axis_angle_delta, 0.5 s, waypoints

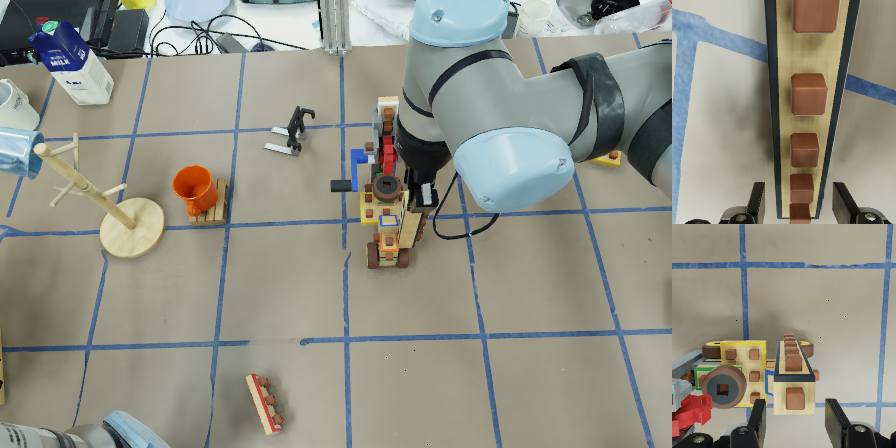R 481 -110 243, 0 1 -100, -100 0 0, 44. L 239 635 35, -47 -17 -87, 34 -94 0, 49. Camera 177 -20 802, 42 4 -91, -2 -100 -5

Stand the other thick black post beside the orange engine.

right position: 0.0 0.0 0.0; gripper: 4.4
left position: -0.5 -0.3 -0.9; rotation: -0.38 0.92 -0.12 0.2; gripper: 4.9
